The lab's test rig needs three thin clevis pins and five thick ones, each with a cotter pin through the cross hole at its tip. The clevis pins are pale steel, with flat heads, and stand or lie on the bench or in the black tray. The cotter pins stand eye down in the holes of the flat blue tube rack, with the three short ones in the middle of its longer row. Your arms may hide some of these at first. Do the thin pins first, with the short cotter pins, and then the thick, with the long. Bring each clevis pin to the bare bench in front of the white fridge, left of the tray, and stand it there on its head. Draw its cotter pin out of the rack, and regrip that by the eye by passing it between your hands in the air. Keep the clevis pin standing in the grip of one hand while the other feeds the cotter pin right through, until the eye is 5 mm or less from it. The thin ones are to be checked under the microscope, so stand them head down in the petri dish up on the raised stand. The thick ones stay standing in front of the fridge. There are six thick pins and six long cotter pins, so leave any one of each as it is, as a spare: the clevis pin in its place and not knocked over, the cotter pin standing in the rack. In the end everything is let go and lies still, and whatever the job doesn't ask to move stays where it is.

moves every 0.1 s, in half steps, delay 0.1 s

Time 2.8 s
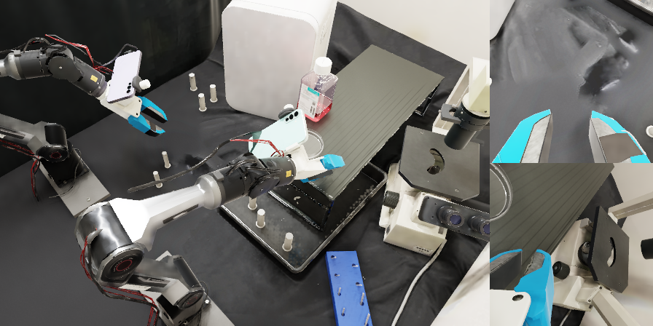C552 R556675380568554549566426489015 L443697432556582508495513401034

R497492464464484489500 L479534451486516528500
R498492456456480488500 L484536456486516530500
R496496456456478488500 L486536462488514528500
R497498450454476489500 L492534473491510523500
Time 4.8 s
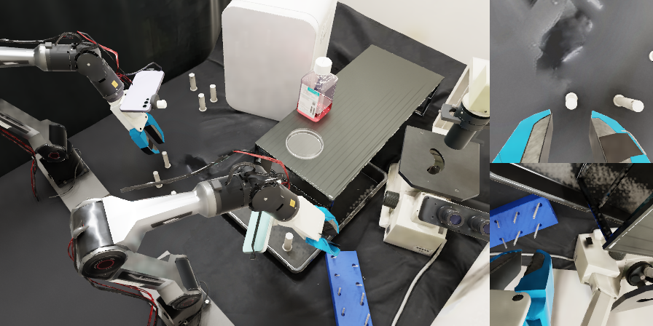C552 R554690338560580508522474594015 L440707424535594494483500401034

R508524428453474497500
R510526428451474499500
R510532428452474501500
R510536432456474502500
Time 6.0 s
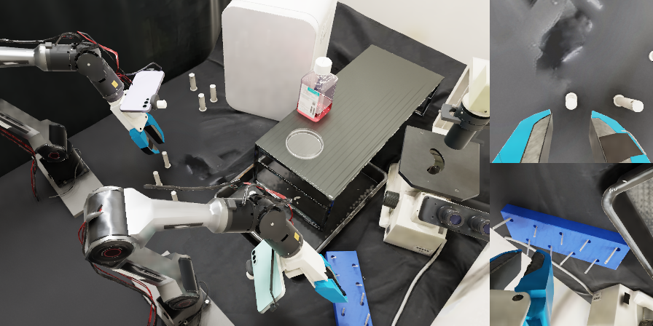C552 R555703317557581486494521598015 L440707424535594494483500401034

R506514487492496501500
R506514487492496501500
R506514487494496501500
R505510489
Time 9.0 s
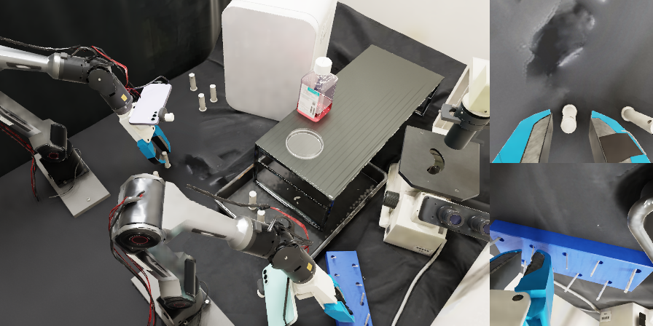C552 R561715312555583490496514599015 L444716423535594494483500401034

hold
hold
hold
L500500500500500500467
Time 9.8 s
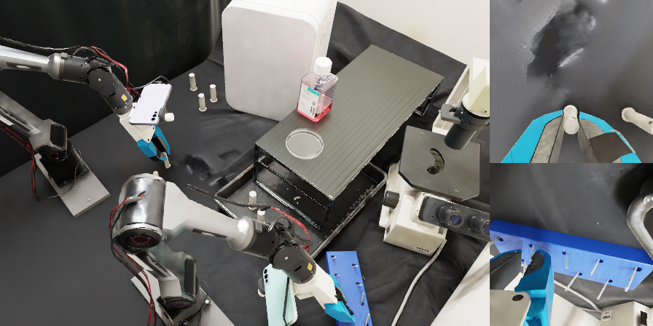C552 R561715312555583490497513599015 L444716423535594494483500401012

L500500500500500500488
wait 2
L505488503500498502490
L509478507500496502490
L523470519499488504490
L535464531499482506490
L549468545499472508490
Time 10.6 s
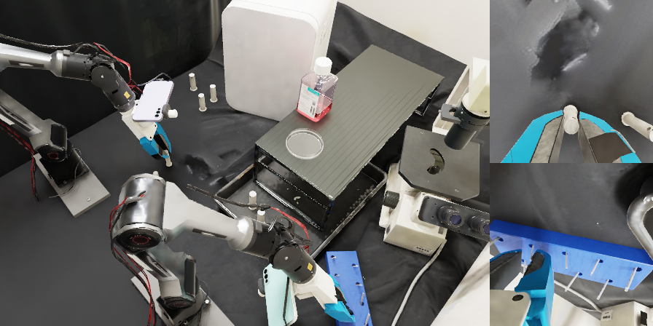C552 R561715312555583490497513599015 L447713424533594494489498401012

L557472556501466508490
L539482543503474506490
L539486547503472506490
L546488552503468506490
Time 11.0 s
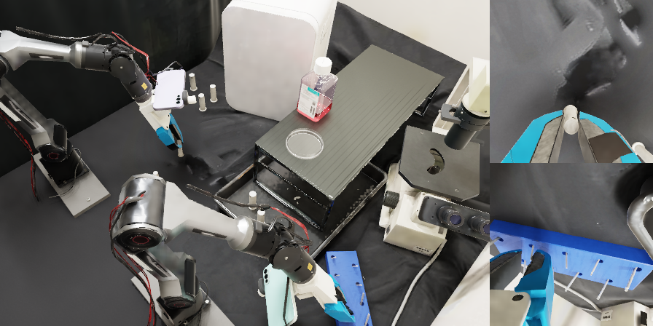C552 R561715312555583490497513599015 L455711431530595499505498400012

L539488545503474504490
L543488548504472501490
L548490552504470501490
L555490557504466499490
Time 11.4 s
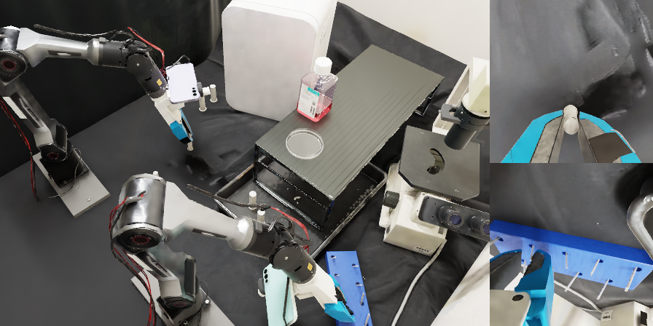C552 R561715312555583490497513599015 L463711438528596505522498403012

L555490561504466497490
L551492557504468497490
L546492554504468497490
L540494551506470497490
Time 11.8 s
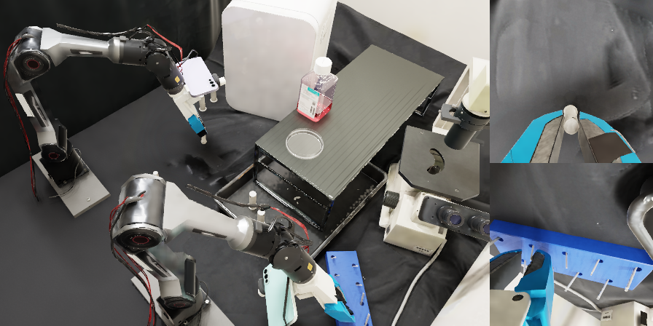C552 R561715312555583490497513599015 L472712445528595511539499408012

L537494547505472495490
L533496544505476495490
L534496540505480495490
L527492530505488495490
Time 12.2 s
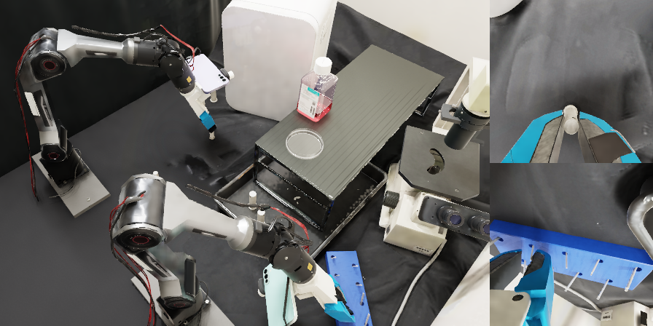C552 R561715312555583490497513599015 L477714450526595516552500415012

L526492527505490493490
L526492525505490493490
L526490525505490493490
L524492525505492493490
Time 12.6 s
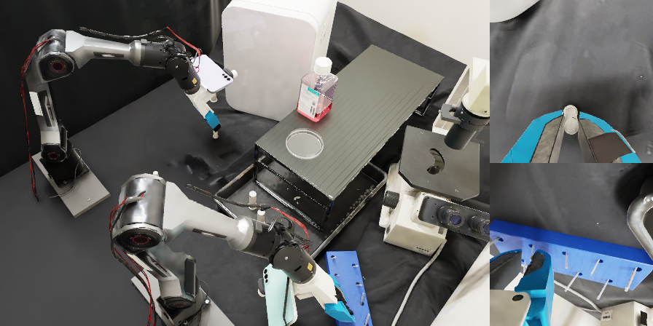C552 R561715312555583490497513599015 L479715453526595518557500418012

L522492523505494493490
L521494521505496493490
L519494517503498495490
L516496516503498495490
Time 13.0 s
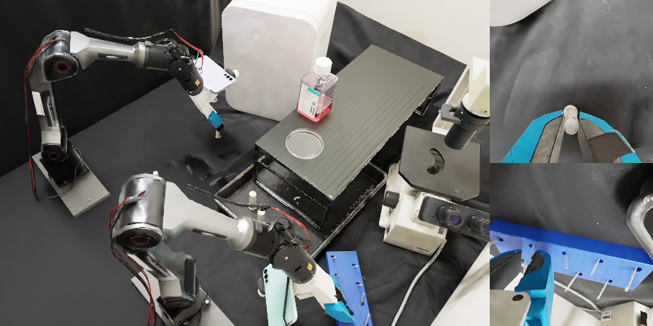C552 R561715312555583490497513599015 L481717454527594519559499420012

L512496514
L510494513
L506496513
L506496513
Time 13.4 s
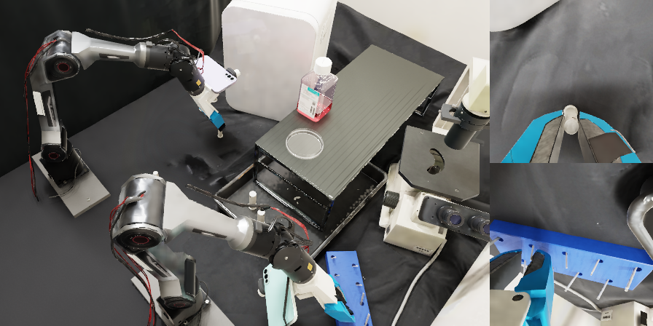C552 R561715312555583490497513599015 L482717454528594519560499420012

L506494511
L506496511
L504496512
L503496510
L501496506
L500496502
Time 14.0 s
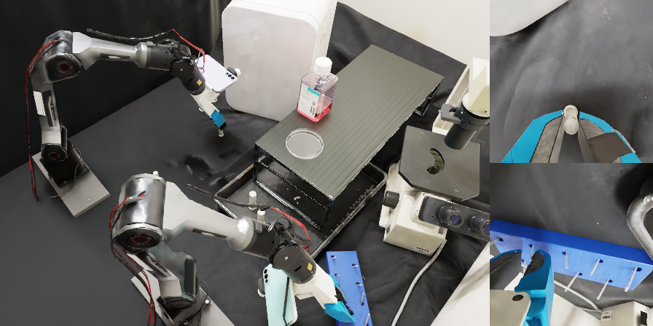C552 R561715312555583490497513599015 L482717455528594520560500420012

hold
hold
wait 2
R500500500500500500485 L500498500500500500519
R500500500500500500485 L500498500500500500519
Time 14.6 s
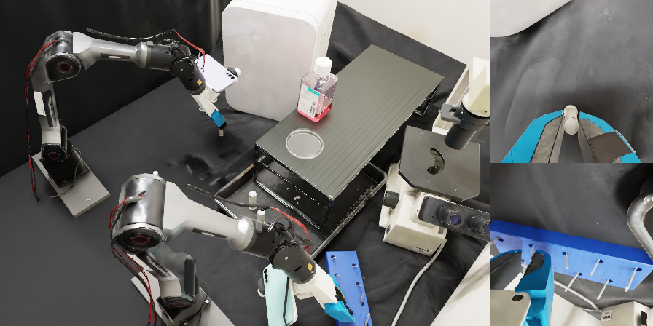C552 R561715312555583490497513599003 L482717456528594520560500420016

L500498500500500500514
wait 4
L493488497
L491476495
R500492500 L484450490
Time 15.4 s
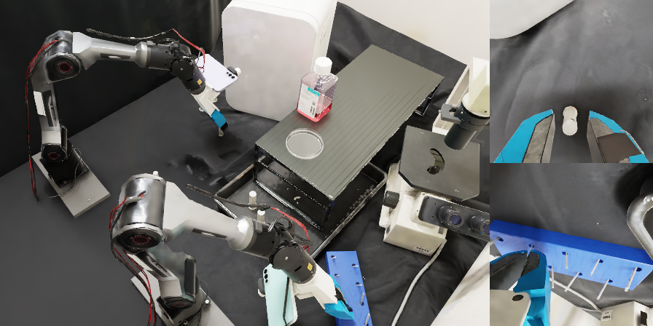C552 R561715312555583491497513599002 L482715456528594521560500420030

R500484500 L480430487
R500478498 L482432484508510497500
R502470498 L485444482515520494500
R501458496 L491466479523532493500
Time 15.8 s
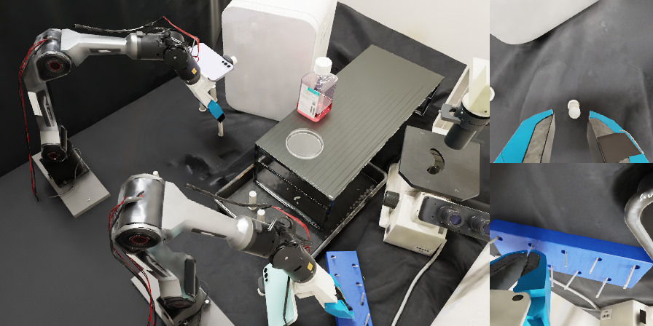C552 R561714312554583491497513599002 L480704455531592523559501419030

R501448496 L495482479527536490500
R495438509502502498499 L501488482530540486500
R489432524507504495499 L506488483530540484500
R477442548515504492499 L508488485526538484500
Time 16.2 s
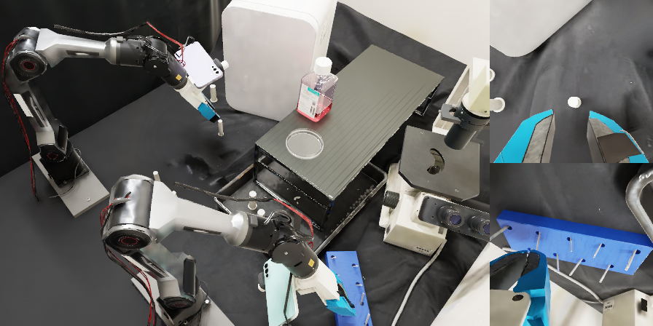C552 R560707312554583491498512599002 L478702453541586530543511410030

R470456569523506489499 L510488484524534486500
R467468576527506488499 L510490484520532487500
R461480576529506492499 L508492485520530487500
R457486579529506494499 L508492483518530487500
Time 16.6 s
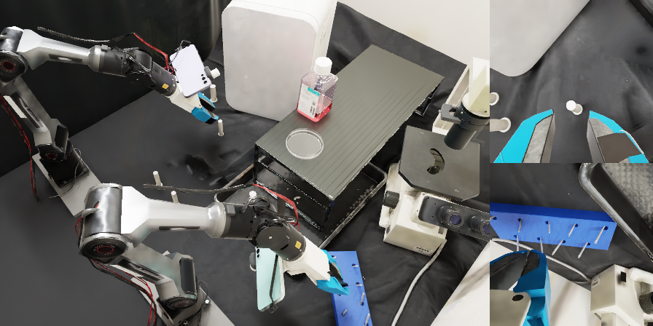C552 R556701323560580500502499600002 L479701453552579532529519406030

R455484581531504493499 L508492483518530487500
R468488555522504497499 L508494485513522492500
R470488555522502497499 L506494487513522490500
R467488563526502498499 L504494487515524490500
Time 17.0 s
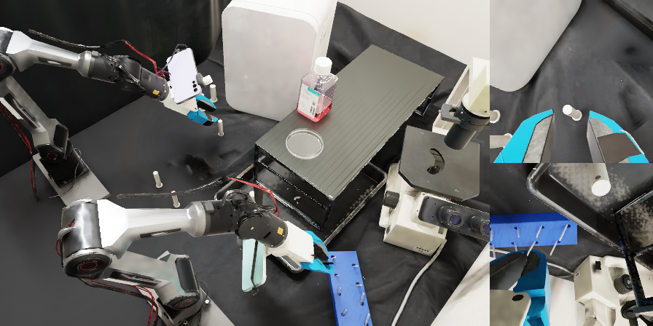C552 R550699334562578510503485599002 L480700451560574531518524405030

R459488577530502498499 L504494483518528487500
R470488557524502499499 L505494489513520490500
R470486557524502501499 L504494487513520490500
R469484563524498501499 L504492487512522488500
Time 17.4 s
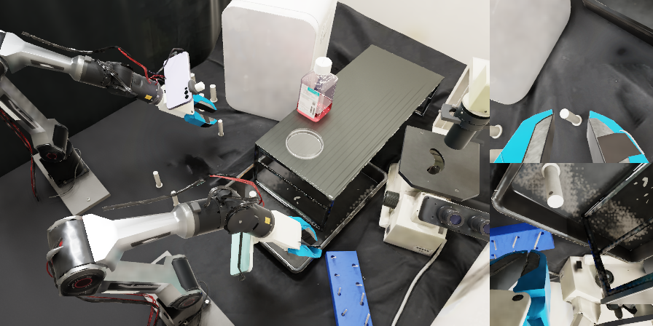C552 R544698344562576519505472596002 L480699450567568529509531405030

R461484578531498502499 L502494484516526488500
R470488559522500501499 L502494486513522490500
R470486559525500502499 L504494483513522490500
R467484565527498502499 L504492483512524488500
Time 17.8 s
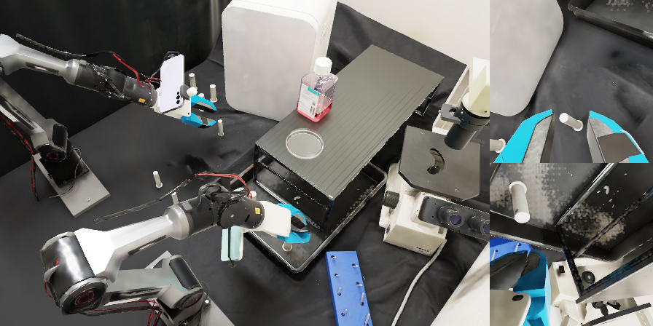C552 R538698354560574530505459591002 L480699449573563525501536407030

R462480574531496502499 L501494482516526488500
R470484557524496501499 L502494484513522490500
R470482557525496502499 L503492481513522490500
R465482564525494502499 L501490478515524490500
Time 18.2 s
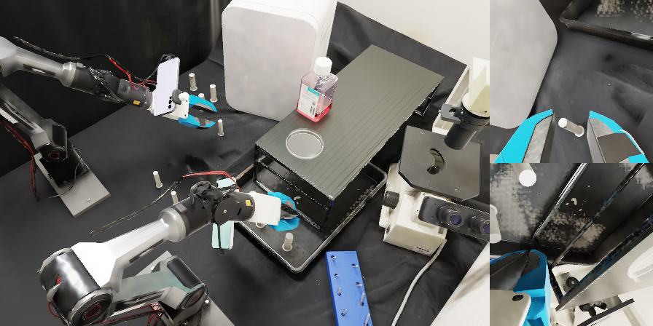C552 R533697364558571540506447585002 L480699448579558521493542410030

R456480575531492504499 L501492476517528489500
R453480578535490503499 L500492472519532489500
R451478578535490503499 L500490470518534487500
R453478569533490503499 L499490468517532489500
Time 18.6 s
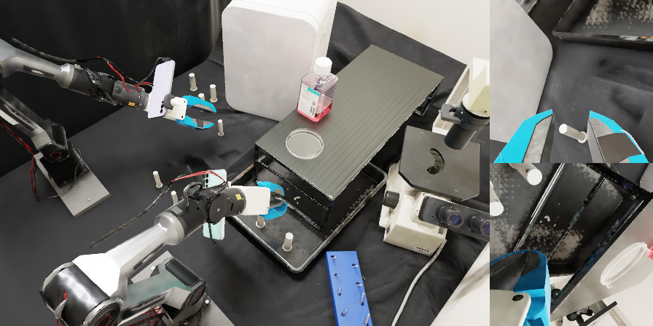C552 R525696376554565554505434575002 L480697446584552514483551416030

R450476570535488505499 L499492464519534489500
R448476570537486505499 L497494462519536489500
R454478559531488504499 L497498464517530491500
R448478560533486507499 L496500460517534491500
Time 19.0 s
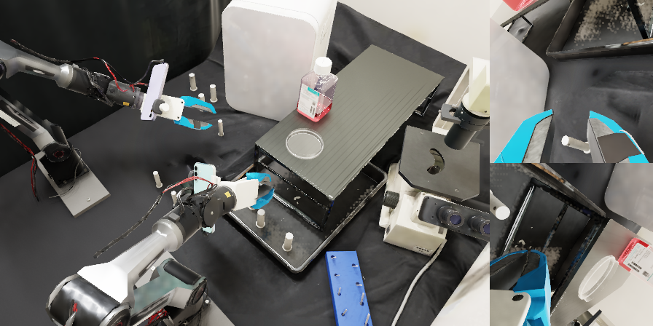C552 R518695386548556568505421562002 L480695442589545505473561425030

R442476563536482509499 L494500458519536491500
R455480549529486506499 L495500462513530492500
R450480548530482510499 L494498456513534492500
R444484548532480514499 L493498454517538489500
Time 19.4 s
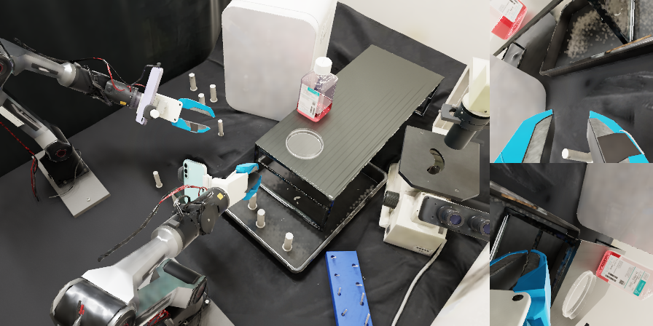C552 R510693394540545580505412547002 L480694438591542494464568436030

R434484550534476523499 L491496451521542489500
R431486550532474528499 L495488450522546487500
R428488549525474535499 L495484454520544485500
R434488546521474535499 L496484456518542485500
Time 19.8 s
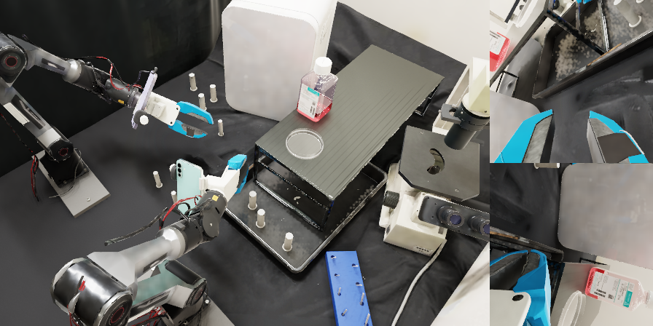C552 R500692403524535591513406532002 L479694431589539477455576453030

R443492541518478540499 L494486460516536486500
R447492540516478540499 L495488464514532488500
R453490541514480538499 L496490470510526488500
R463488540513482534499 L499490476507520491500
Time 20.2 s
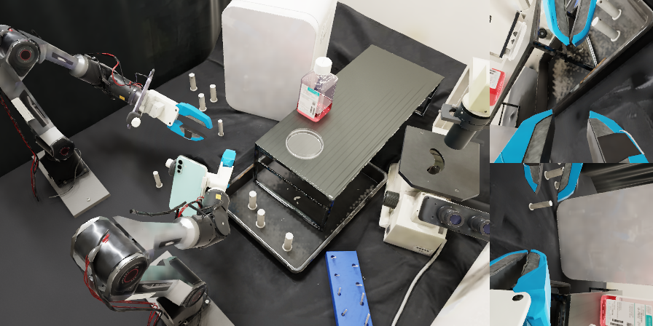C552 R491695409506532595534410528002 L478693427586537465452582468030

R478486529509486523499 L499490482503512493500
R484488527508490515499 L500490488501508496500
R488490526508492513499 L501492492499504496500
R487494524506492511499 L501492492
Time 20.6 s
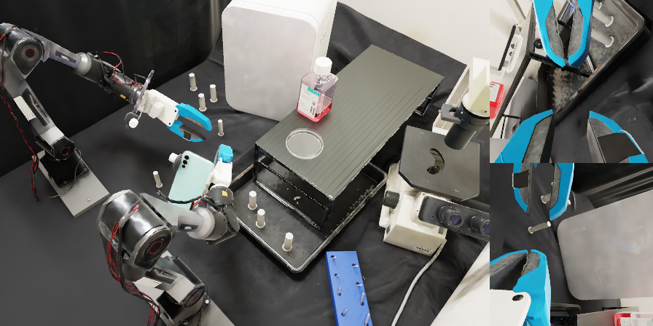C552 R487695412496529596544415528002 L478693425585536462452583472030

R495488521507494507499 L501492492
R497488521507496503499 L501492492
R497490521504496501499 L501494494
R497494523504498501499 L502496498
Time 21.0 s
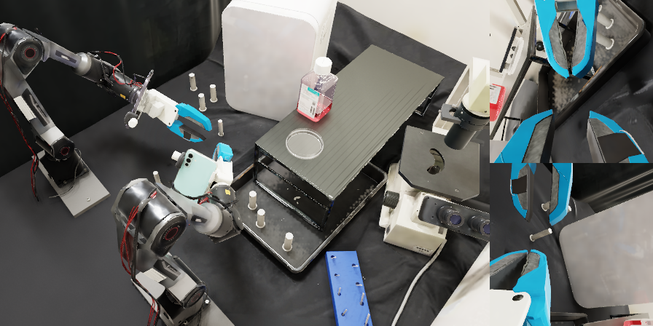C552 R486696415492528596548417528002 L478692424585535461453584472030

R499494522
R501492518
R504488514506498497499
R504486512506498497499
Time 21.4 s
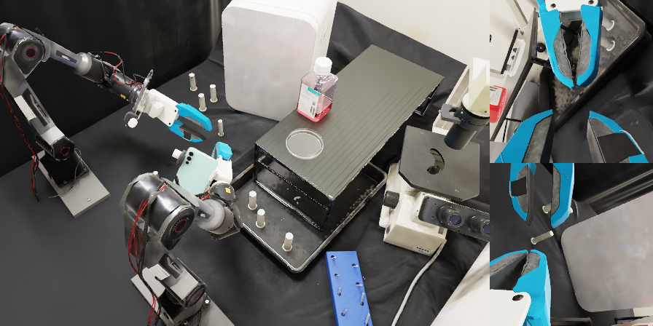C552 R485697416491528596550418528002 L478692424585535461453584472030

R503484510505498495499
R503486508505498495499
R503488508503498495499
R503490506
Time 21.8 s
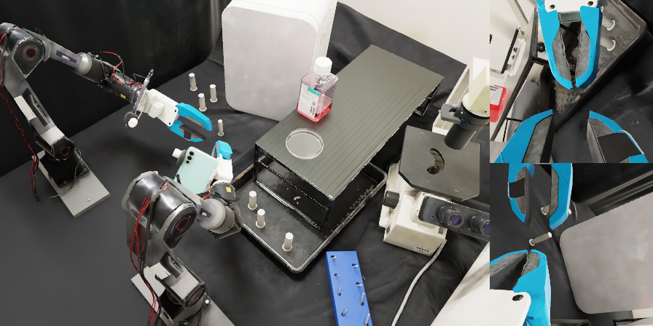C552 R485696417491526596549417528002 L478692424585535461453584472030

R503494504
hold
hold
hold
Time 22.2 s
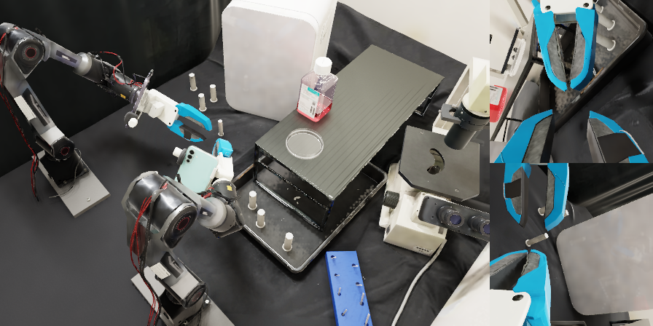C552 R486695418490526596548417527002 L478692424585535461453584472030

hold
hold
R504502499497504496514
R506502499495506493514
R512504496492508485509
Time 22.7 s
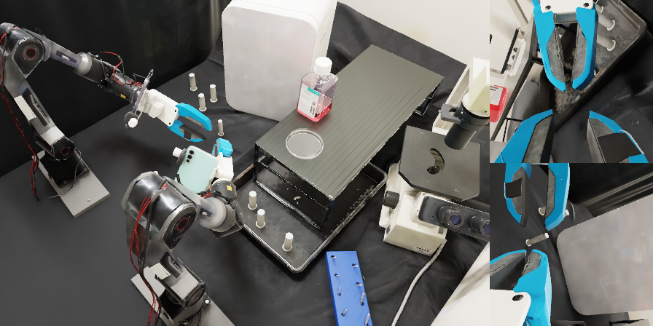C552 R486696418492527596547416528013 L478692424585535461453584472030

R516508496489510481500
R521512491484514476500
R528514486480518471500
R537514476475522469500
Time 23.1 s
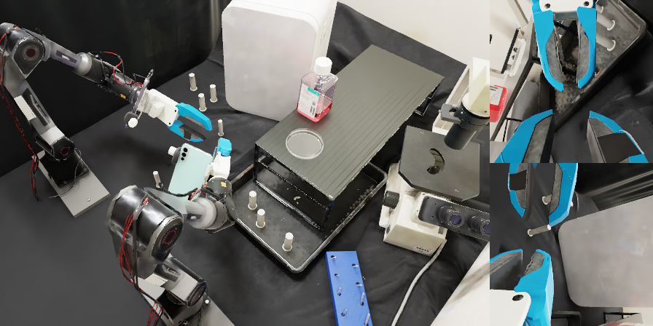C552 R488696417500535594537413532014 L478692424585535461453584472030

R546516469471524468500
R552518456469524470500
R557520447466522473500
R557518435464520473500
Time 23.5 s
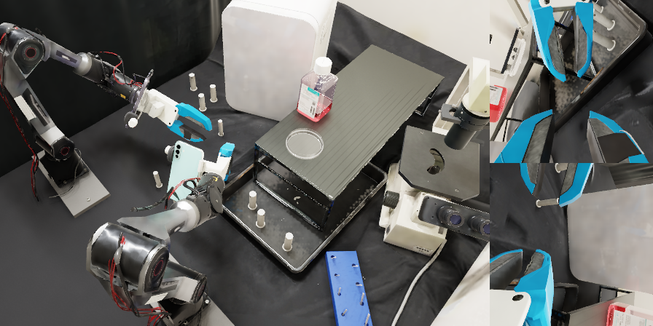C552 R495698411518547586526413542014 L478692424585535461453584472030

R560516429462518475500
R543512445473512482500
R540512442473508484500
R543510437473508484500
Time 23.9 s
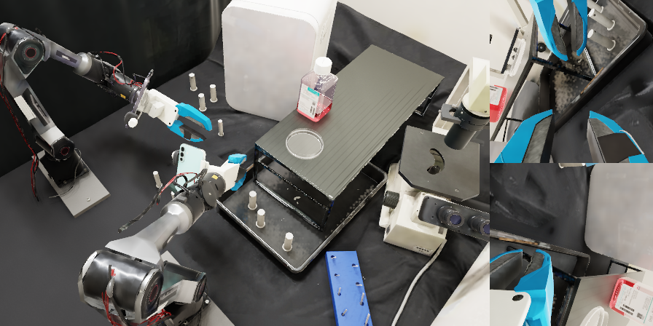C552 R503699402531557576520418553014 L478692424585535461453584472030

R541508437473506484500
R543508431471506484500
R546508427471506484500
R548506424471506482500
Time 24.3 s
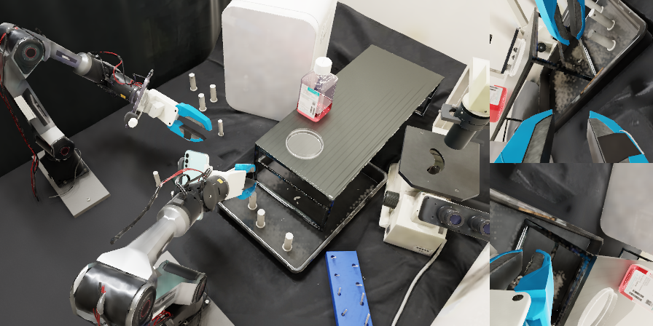C552 R511700391540565565514426565014 L478692424585535461453584472030

R547506422471504482500
R547506420471504484500
R549504418469504484500
R530504443478502489500
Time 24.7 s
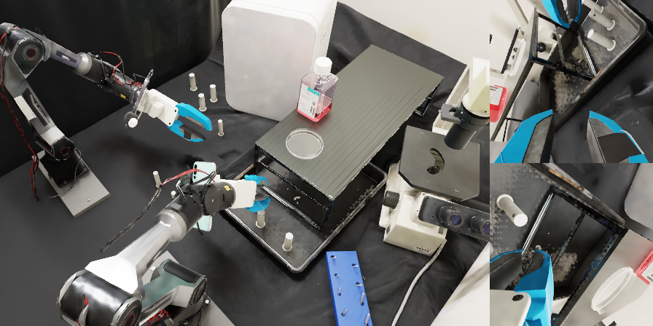C552 R519700378548569554509435576014 L478692424585535461453584472030

R528502443478502491500
R535500436476502489500
R544500425472502486500
R528502443478502491500
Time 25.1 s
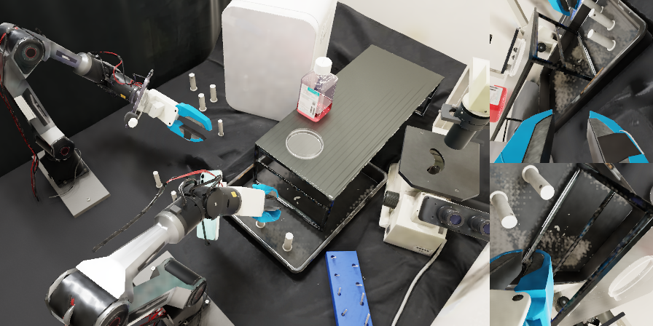C552 R526699369554572544507444583014 L478692424585535461453584472030

R528502443477502493500
R535500434475502492500
R543500423468502490500
R543504419465502495500
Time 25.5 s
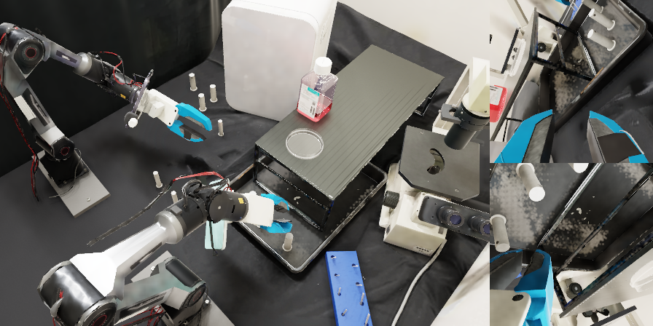C552 R532699359558574534506455589014 L478692424585535461453584472030

R541506419464504499500
R539504422464502501500
R537510422464502505500
R541510417463502507500
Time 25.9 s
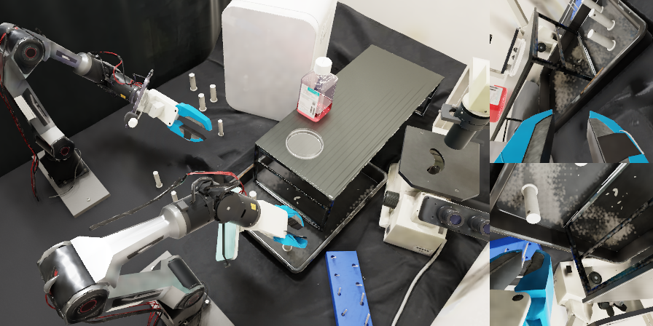C552 R539697347560578519508471595014 L478692424585535461453584472030

R537512422465502509500
R535514422468502513500
R537512420468500515500
R539512418466498515500
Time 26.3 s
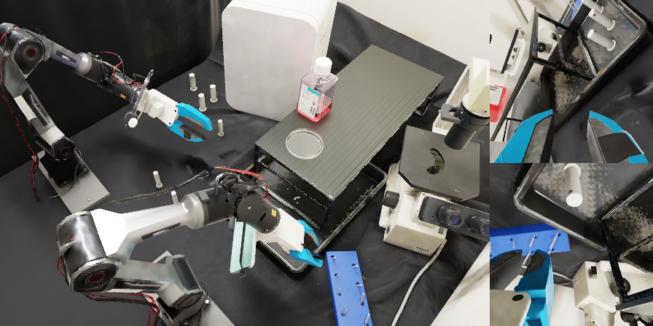C552 R547699334556583503511489599014 L478692424585535461453584472030

R537516420468498517500
R532518427472498518500
R528518431476498518500
R516514455484498512500
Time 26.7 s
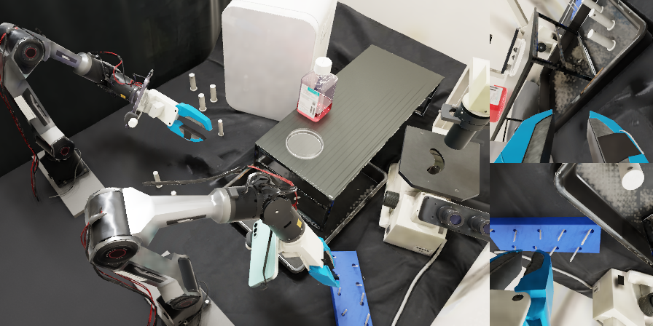C552 R554700323549586491510504599014 L478692424585535461453584472030

R511514462485498510500
R509516466487498510500
R509518464489498510500
R508516469489498510500
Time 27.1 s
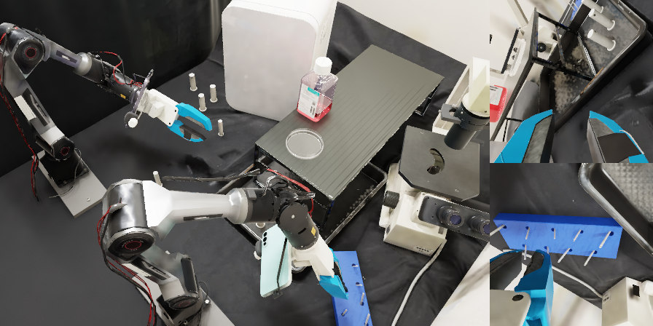C552 R557702318546588487509510599014 L478692424585535461453584472030

R506512475491498507500
R506512483493498505500
R502514484495500505500
R502516486497500505500
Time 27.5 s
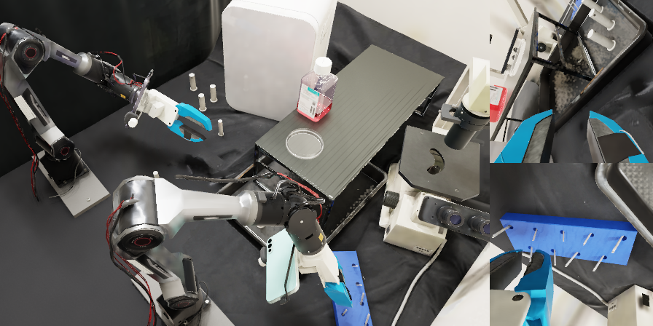C552 R558704315544589484509514599014 L478692424585535461453584472030

R504516487497498505500
R505516489
R503510493
R500506498
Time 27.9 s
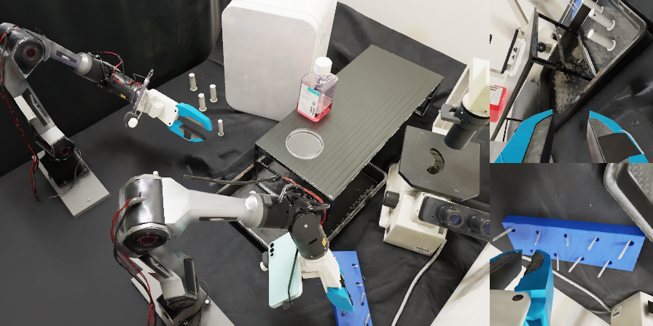C552 R559706313543589483508515599014 L478692424585535461453584472030

R498506498
R498506498
R498504498
R498504498
hold
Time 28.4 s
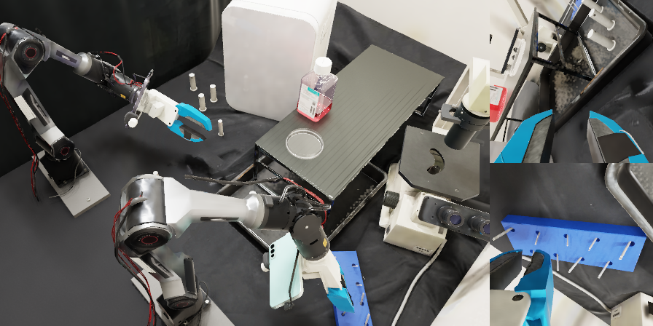C552 R559707313542589483507515599014 L478692424585535461453584472030

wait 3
R497512496
R497524492
R501534490
R503536490
R503532492
R503526495
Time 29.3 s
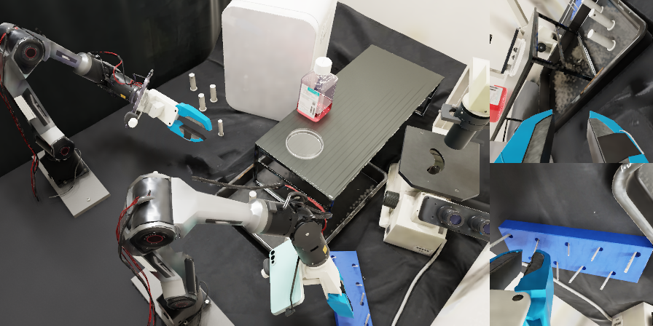C552 R560712312542589483506516599014 L478692424585535461453584472030

R501518496
R502516498
R502518498
R504520497
